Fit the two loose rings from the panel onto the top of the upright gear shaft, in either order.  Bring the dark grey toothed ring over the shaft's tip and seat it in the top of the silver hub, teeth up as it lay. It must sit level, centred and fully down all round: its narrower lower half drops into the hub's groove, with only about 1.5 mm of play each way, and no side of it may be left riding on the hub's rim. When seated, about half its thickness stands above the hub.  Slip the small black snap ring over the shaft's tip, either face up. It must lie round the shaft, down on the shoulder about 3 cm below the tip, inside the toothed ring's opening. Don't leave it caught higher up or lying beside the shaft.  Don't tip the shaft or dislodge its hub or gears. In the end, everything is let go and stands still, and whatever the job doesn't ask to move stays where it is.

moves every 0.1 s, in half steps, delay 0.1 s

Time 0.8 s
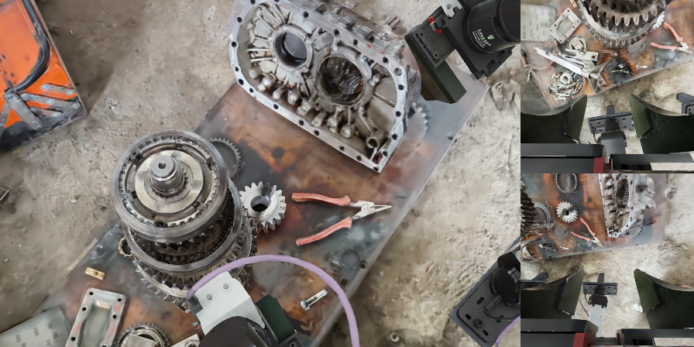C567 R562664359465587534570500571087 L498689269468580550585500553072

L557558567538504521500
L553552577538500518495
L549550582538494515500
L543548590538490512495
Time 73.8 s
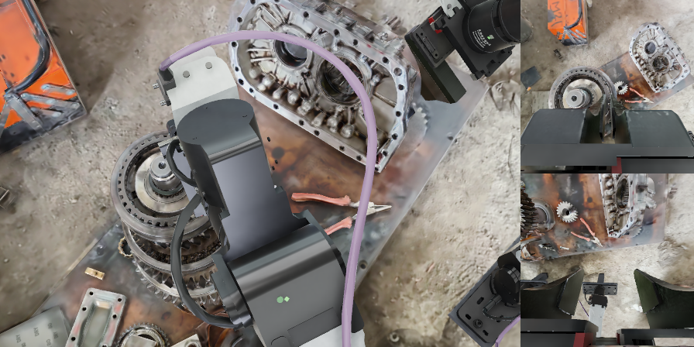C567 R562664359465587534570500571087 L486643319466554577591499541007

L501510501
L500510500
L500510500
L500508500
L500508500
L500508500
L501508499
L500508500
L500508500
L501508499
L501508499
L501508499
L500506500
L500506500
L500504500
L500504500
L501504499
L501504499
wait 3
L500504500499498499515
L500504500499498499515
L500500500500500500512
L499492504
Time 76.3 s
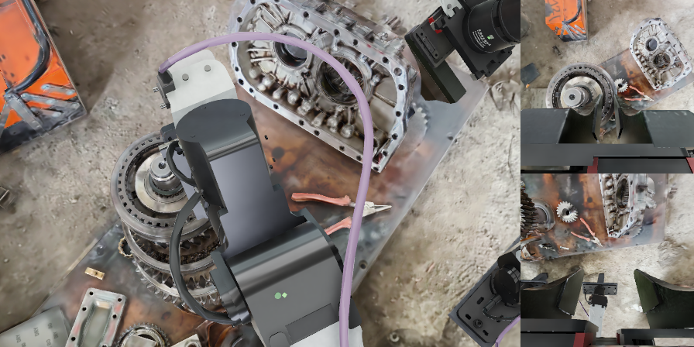C567 R562664359465587534570500571087 L486645318466556575591499542020

L499492504
L499492504
L499488504
L499486504506500503500
L499478504507500504500
L499472504509500506500
L499458504513500507500
L499446504517500511500
L506432491519500513505
L511422477523500514505
L522420446521500513514
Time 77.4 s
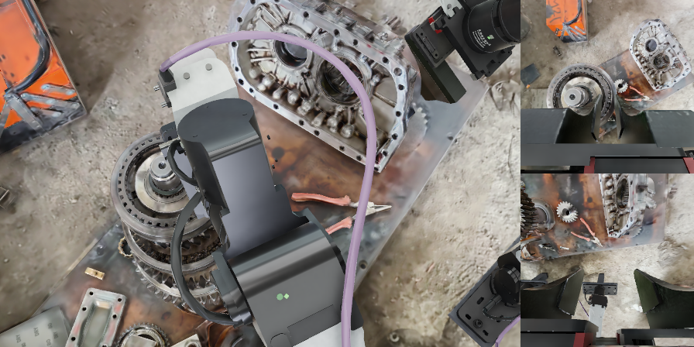C567 R562664359465587534570500571087 L487644318466556576591499542022

L533422418519500513511
L520434380516496510520
L500456360509494508514
L459482359501490504516
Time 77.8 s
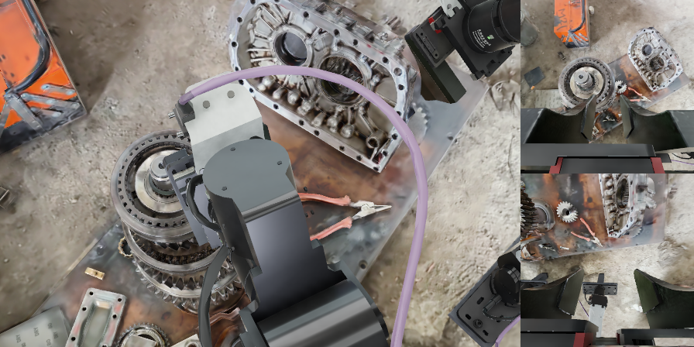C567 R562664359465587534570500571087 L490636310464549579591499542040

L437496373497492503509
L445506410496500501508
L468508441497510503500
L498498476500516503500
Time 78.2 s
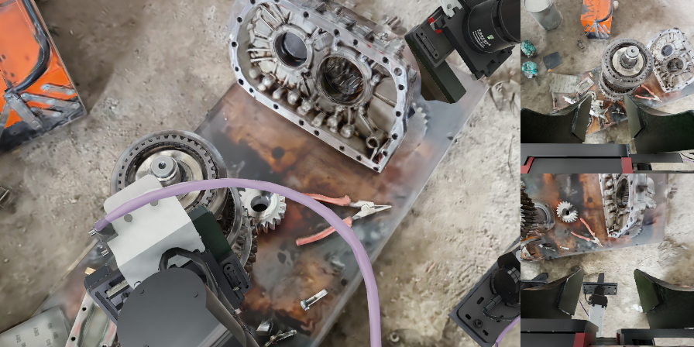C567 R562664359465587534570500571087 L477635286452550572583499556058

L511490491503516506500
L516486501504516507500
L511484500504512507500
L508484497503508508500
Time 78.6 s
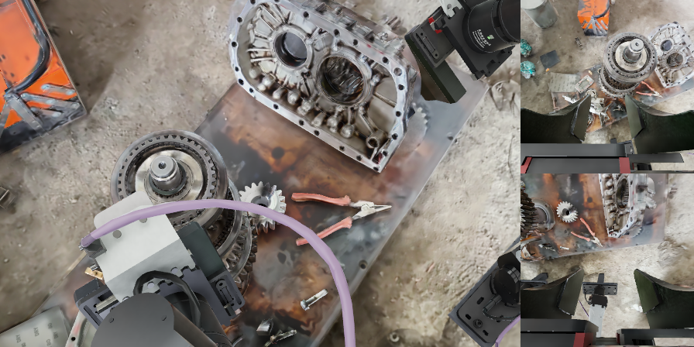C567 R562664359465587534570500571087 L477636284456551573585498553059

L508484497503506508500
L507486496504506507500
L507486496503504506500
L504488496503502506500
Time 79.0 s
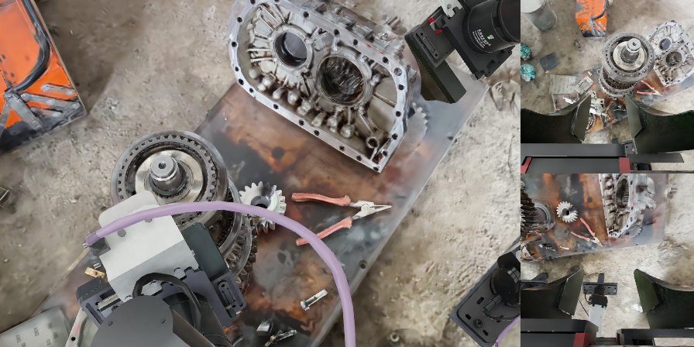C567 R562664359465587534570500571087 L477636284457551575587499550059

L503490500
L500494500
L499496501
L499496501
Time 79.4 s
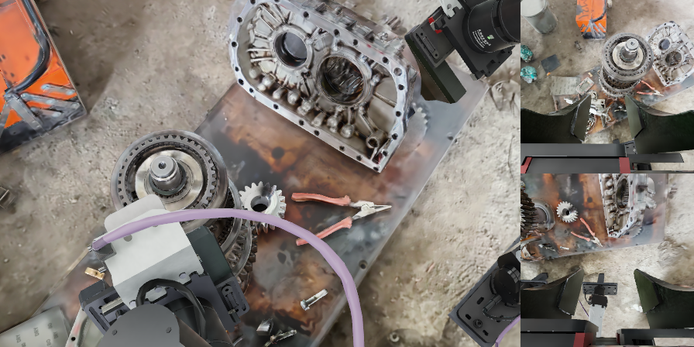C567 R562664359465587534570500571087 L478635284457549576587500549059

L499496501
L499496501
L499496501
L499496501
L499496501
L499496501
L499496501
L499496501
L499496501
L499496501
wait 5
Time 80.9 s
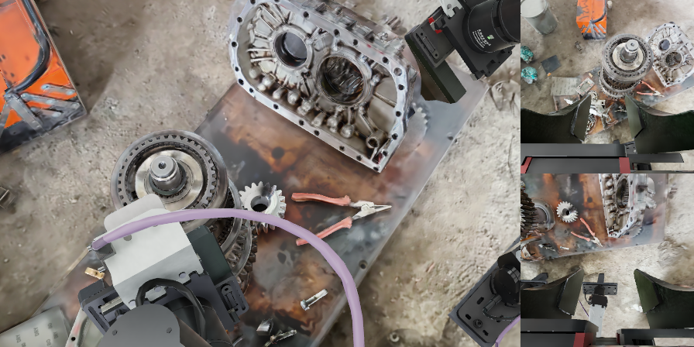C567 R562664359465587534570500571087 L478635284457549576587500549059

hold
hold
hold
hold
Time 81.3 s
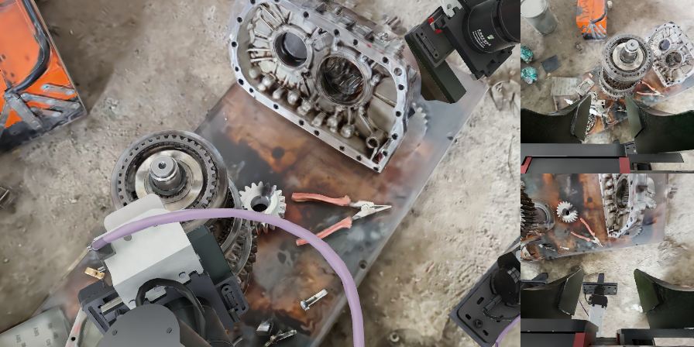C567 R562664359465587534570500571087 L478635284457549576587500549059

hold
hold
hold
hold
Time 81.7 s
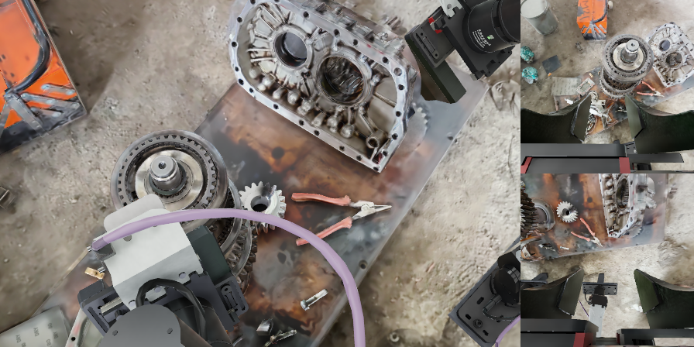C567 R562664359465587534570500571087 L477635284457549576587500549059

done
